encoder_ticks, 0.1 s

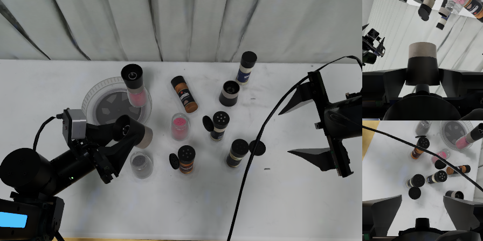R joints -4 100 85 -66 -30 67, 357 -187 256, 17 49 -85, 90 27 33, 68. L joints 1 111 25 86 53 -26, 363 114 221, 61 -79 -1, 71 55 -45, 53. Camera 149 1 719, 44 2 -90, 3 -100 -1
2001,3182,3018,1291,1705,2815,68,2055,3311,2328,3030,2650,1748,53

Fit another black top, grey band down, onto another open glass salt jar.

1987,3149,2992,1284,1767,2763,69,2075,3340,2333,3022,2702,1839,32
